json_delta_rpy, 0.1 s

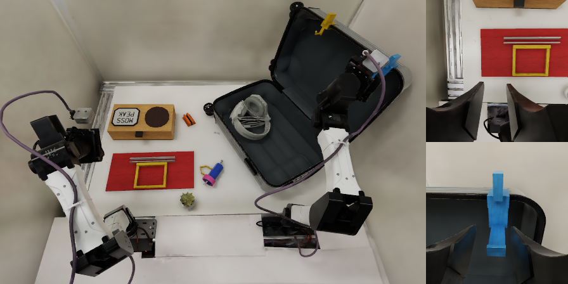R 342 -493 457, 48 -85 21, -87 -49 0, 49. L 192 369 279, 67 3 -74, 3 -100 -1, 31. Camera -180 5 950, 52 -2 -86, -2 -100 2

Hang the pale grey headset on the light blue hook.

{"right": {"position": {"x": -1.7, "y": 2.7, "z": -0.2}, "grip": 0.57}, "left": {"grip": 0.37}}
